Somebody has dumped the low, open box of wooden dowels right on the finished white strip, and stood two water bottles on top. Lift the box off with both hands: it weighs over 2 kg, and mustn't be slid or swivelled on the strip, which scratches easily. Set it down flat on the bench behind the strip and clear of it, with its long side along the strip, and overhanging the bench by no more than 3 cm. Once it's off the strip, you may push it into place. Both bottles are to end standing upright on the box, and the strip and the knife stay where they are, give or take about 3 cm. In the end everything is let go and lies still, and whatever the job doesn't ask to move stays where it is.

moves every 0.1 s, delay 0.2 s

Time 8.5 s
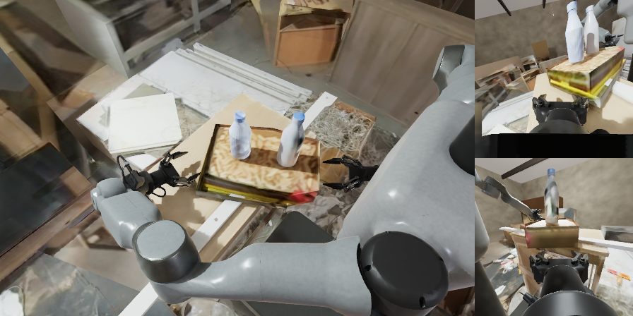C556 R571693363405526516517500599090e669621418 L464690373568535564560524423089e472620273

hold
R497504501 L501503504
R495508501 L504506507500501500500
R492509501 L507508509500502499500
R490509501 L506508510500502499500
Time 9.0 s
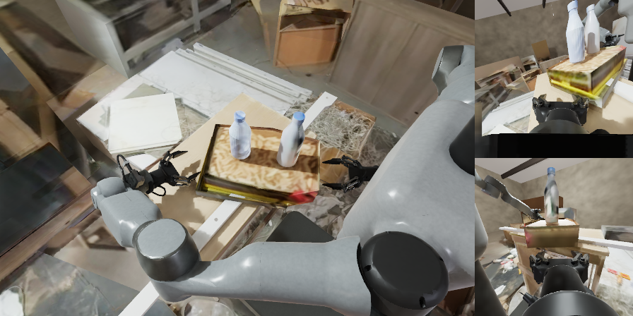C556 R571695363405526516517500599090e668622418 L464691375569535564559525423089e472621275

R489509501 L505508511500502500500
R492506501e501505498 L504506507
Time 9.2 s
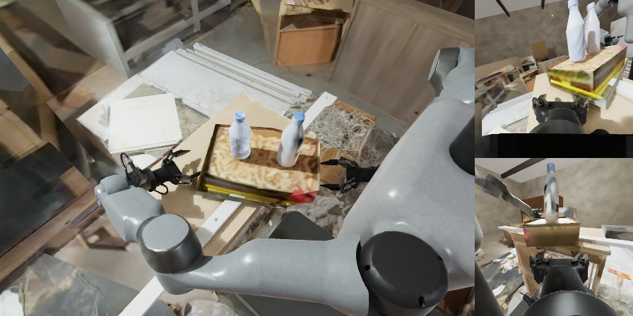C556 R569697363405526516517501599090e666624419 L466692377570534563558524422089e473623278

R491503501e503502497 L505504506
R492503502 L506503506500501500500
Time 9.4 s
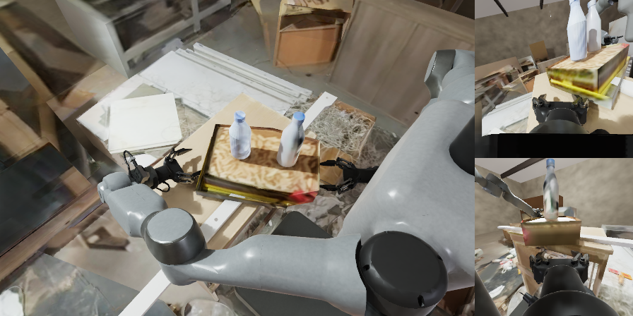C556 R567698363405525516517501599090e666625419 L467693379571534562557524421089e474624280

R490502502 L509504507
R490501501 L509504507
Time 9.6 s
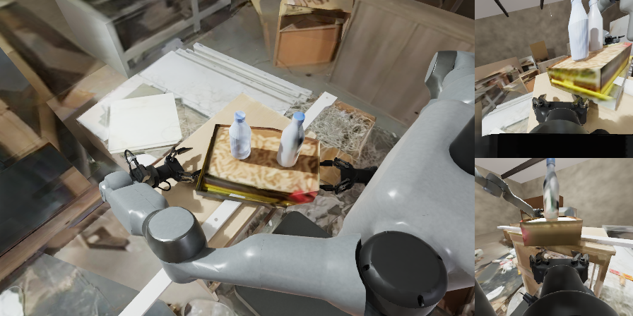C556 R565699364405526516517500599090e666626418 L467694380571534562557525421089e474625282

R491500501 L506503504500501500500
R492500501 L507502503e501497507
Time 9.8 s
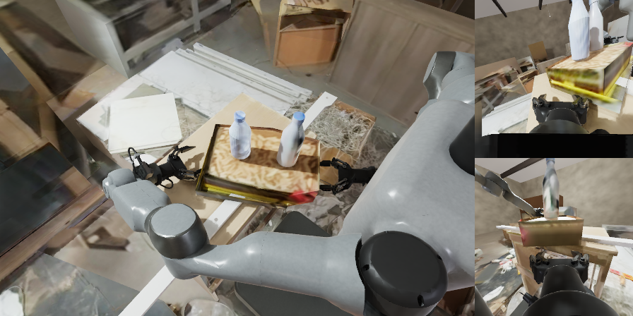C556 R563699364405526516517501599090e665627418 L469694382571534562556525421089e475625283

R493499501 L506502504e500496507
R493499501e503499499 L505502502499502501500
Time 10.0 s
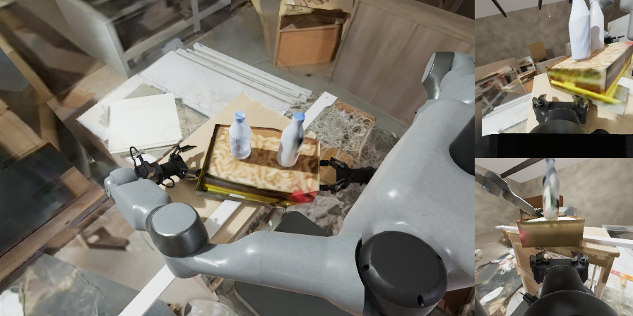C556 R562699364405526516517501599090e665627418 L470694383572534561556525421089e475625284

R494499500e503499499 L506501503
R496500501 L505500503
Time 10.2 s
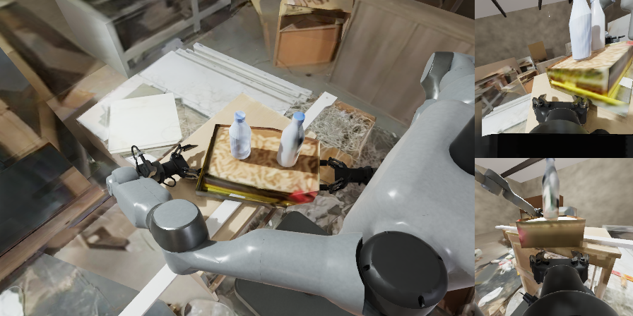C556 R560699364405525516517500599090e664628418 L471695384572534560555525420089e475624285

R496500500 L504501501
R495499500500499500500 L505501501
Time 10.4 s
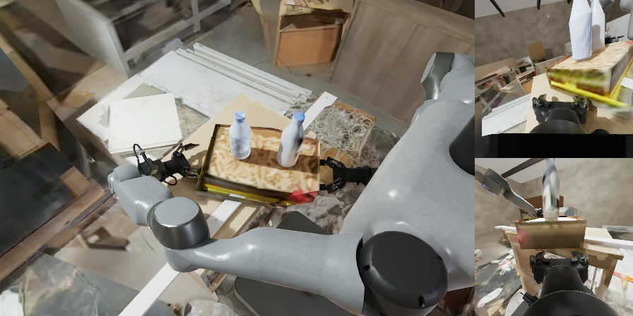C556 R560699365405525516517500599090e665628418 L472694385572534560555525420089e475624286

R496499500 L503501500
R498497501 L501500499
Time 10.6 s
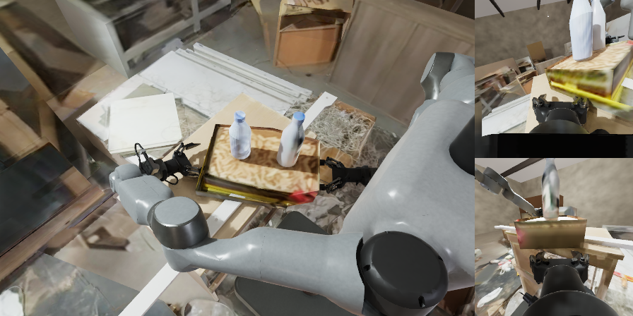C556 R559700364405526516516500599090e664628418 L473695385572534560554525420089e475623286

R500496500 L501499499
R500496500
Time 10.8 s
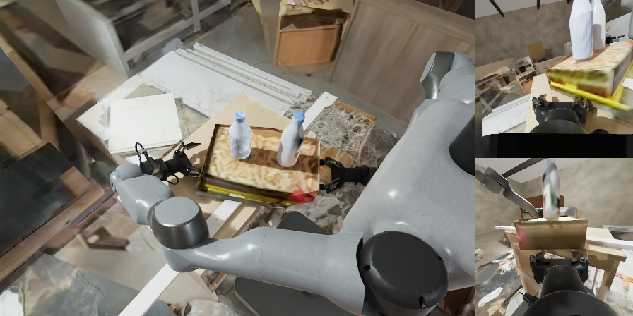C556 R559699365405525516516500599090e664628418 L473695385572534560555525420089e475623285

R499496500 L501498500
R498496500 L502497501
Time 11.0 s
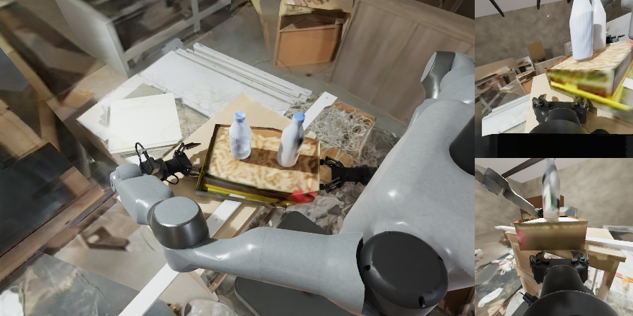C556 R559699365405526516516500599090e665627418 L473694385572535560554525420089e475623285

R497496500 L502496502
R497495499 L503495502
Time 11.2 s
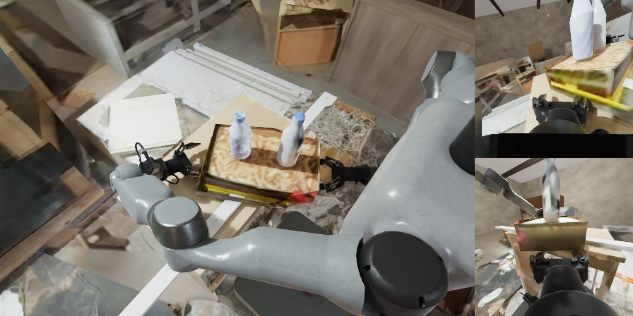C556 R558698365405526516516500599090e665627418 L473694385572535560554525420089e475623285

R496494499 L503496502
R496493499 L503496502e501499505
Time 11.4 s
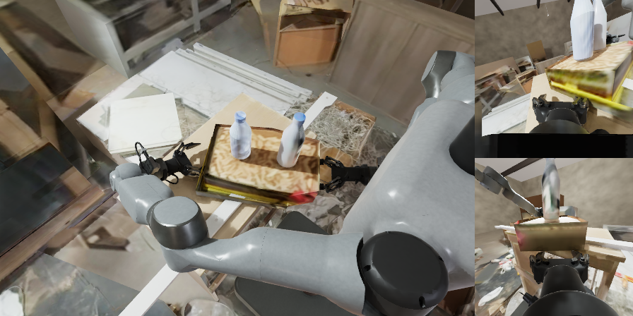C556 R559699365405527516516500599090e665627418 L473694385572535560555525420089e475623285

R496493499 L503496503
R496493499 L503496503
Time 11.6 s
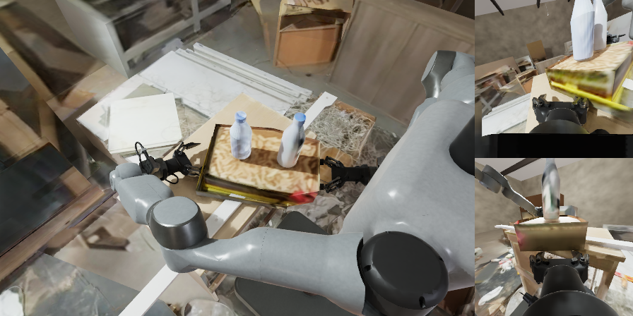C556 R559699365405527516516500599090e665627418 L473694385572535560555524420089e474622285

R496493499 L503495503
R496493500 L503495503
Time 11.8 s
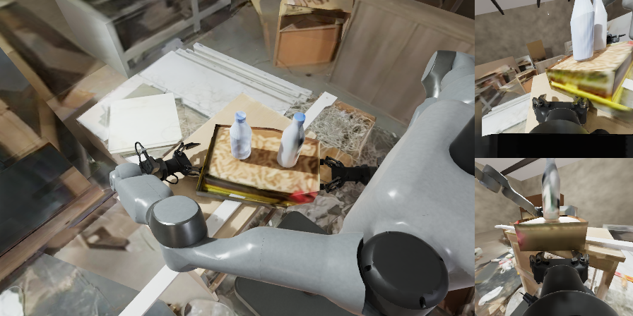C556 R559699365405527516516500599090e665627419 L473694385572536560555524420089e474622285

R496493500 L503495503
R496494499 L504495503
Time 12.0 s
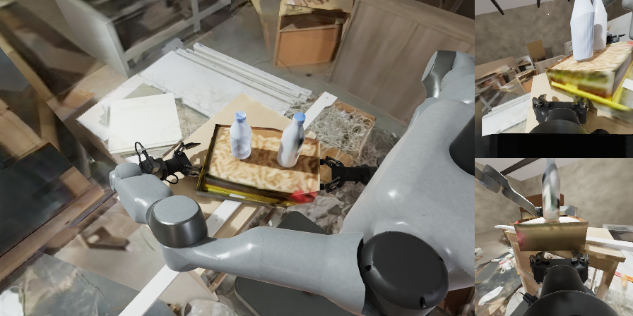C556 R559699365405527516516500599090e665627419 L473694385572536560555524420089e474622285

R496494499 L504495504
R496494499 L503496503e502501504
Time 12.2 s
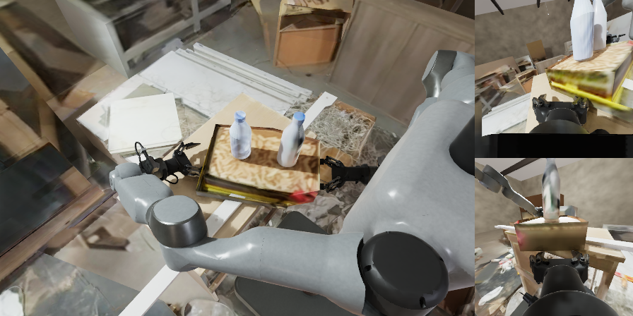C556 R559698365405527516516500599090e665627419 L473694385572536560555524420089e474622285

R495494499 L503496503
R495494499 L503496504
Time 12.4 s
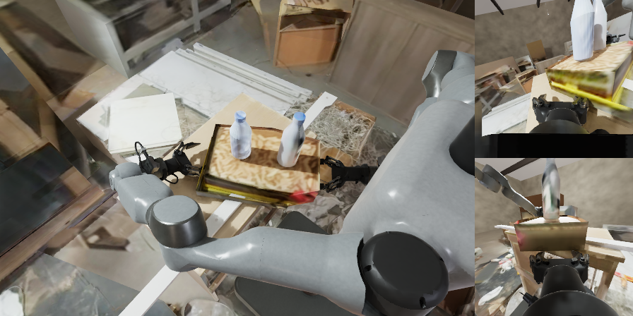C556 R559698365405527516517500599090e665627419 L473694385572536560554524420089e474622285

R495494499 L503496504
R495494499e504500498 L503496504
R495493499e504500498 L504496504
R497494497 L504495504
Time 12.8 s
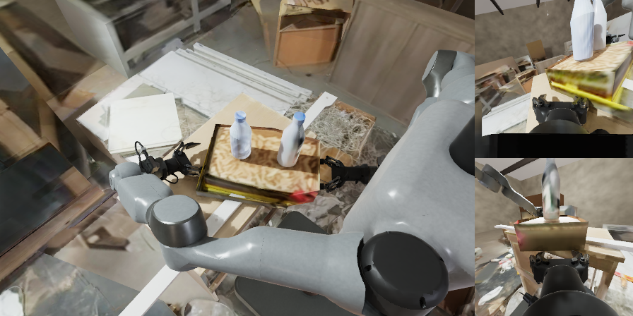C556 R558698365405527516517500599090e665627418 L473694385572536560554524420089e474622286

R497495497 L505495504
R497495497 L505495504
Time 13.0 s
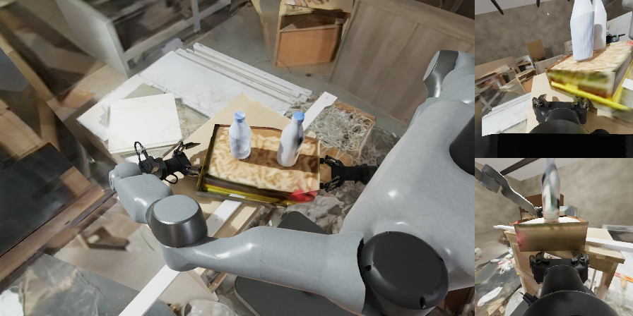C556 R558698365405527516517500599091e666626418 L472694385572536560554524420089e474621286

R496494498 L504495504
R496494498 L504495504
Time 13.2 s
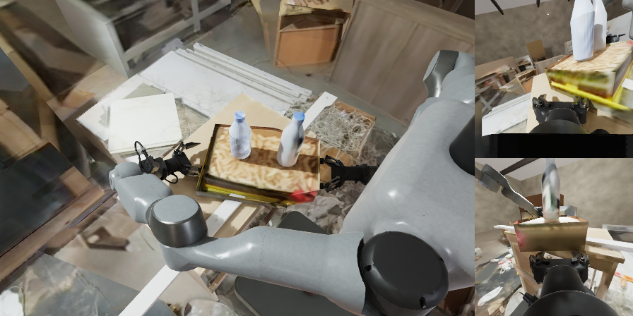C556 R558698365405527516517500599091e666626418 L472694385572536560555524420089e474621286

R496494498 L504495504
R496493498 L505495504
R496494498 L505495504
R496494498 L504495504
R495494498 L504495504
R495494498 L504495504
R496494498 L504495504
R496494498 L504495504
R496494498 L504495504
R496494498 L504495504
R496494498 L504495504
R496494498 L504495504
R496494498 L504495504
R496494498 L504495504
R496494498 L504495504
R495492498 L505493504
R495490498 L505491504
R494486498 L505487504
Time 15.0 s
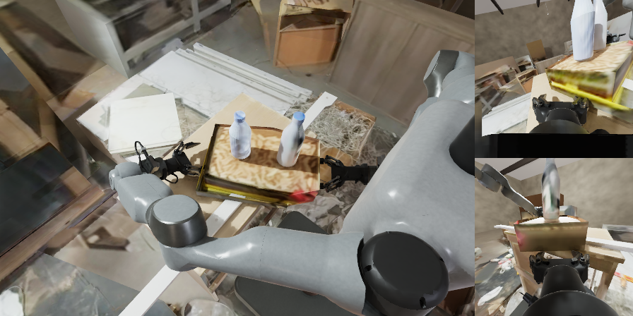C556 R558698365405528516517499599091e666626418 L472694385572536560555524420089e474621285

R493482500 L505484504
R492480502499498502500 L504482503
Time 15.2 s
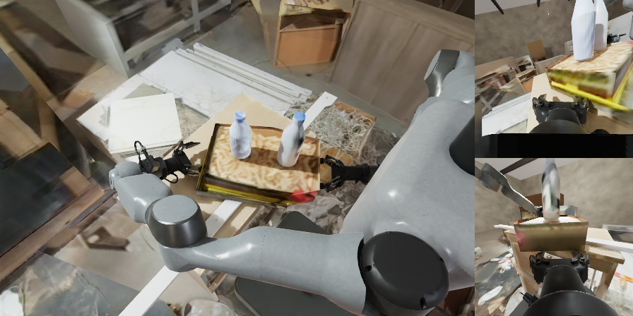C556 R558697365405528516517499599091e667625418 L472693385571536560555524420089e474620285

R492479504499497502500 L503482502501499498500
R491480508500497503500 L502484501
